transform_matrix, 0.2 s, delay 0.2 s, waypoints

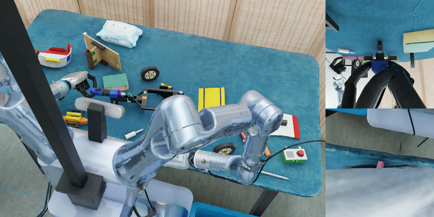R 189 -185 12, 27 -2 -96, -16 98 -6, 9, tips -4 101 105, -24 109 136, -25 80 84, -39 82 69, -57 80 62. L 356 189 71, 15 -82 -55, 98 18 1, 27, tips 26 93 114, 56 115 139, 46 80 85, 53 84 62, 67 80 48. Camera -353 -277 1058, 57 15 -80, 27 -96 1
right matrix: -0.948 -0.161 0.274 0.189 -0.172 0.985 -0.017 -0.185 -0.268 -0.063 -0.961 0.012; gripper: 0.009; thumb: -0.004 0.101 0.105; index: -0.024 0.109 0.136; middle: -0.025 0.080 0.084; ring: -0.039 0.082 0.069; little: -0.057 0.080 0.062
left matrix: -0.096 0.983 0.155 0.356 0.544 0.182 -0.819 0.189 -0.833 0.006 -0.553 0.071; gripper: 0.027; thumb: 0.026 0.093 0.114; index: 0.056 0.115 0.139; middle: 0.046 0.080 0.085; ring: 0.053 0.084 0.062; little: 0.067 0.080 0.048

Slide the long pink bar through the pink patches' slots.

right matrix: -0.947 -0.160 0.278 0.203 -0.171 0.985 -0.016 -0.182 -0.271 -0.063 -0.961 0.012; gripper: 0.000; thumb: -0.005 0.101 0.106
left matrix: -0.100 0.982 0.159 0.357 0.539 0.188 -0.821 0.189 -0.836 0.003 -0.548 0.071; gripper: 0.000
